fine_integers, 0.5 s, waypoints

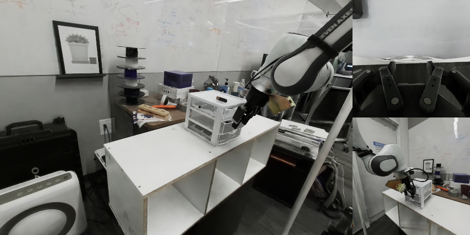R 592 -73 93, 33 -3 -95, 0 -100 3, 65. Camera 272 529 359, 71 -60 -38, -62 -78 8
59178,-7340,9335,30701,77,5139,6466

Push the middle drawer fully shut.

60285,-7302,8982,30570,78,5444,6430
